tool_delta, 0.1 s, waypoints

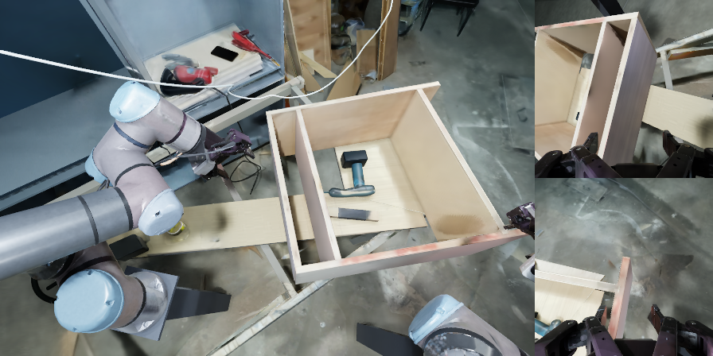R 517 620 124, 22 96 15, 32 7 -94, 64. L -119 597 325, 48 88 4, -80 45 -39, 88. Camera 966, -7 90 43, 100 8 0

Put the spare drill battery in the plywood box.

R500500500500500500499 L414567515497491476499
